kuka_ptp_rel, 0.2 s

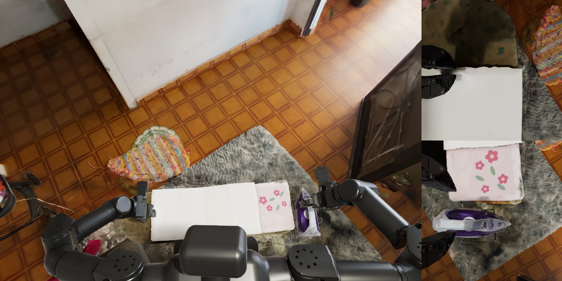R joints -60 -96 83 -112 -120 56 -33, 242 -448 198, 1 0 -100, -3 -100 0, 69. L joints -49 68 -92 -103 118 32 43, 261 316 49, 1 -1 -100, 2 -100 1, 9. Camera 68 -5 1410, 40 0 -92, -5 -100 -2

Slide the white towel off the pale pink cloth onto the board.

R: GRIP(70.1)
L: PTP_REL {A1 1.43, A2 2.60, A3 1.99, A4 1.78, A5 -2.27, A6 2.26, A7 -3.93}
L: GRIP(0.0)
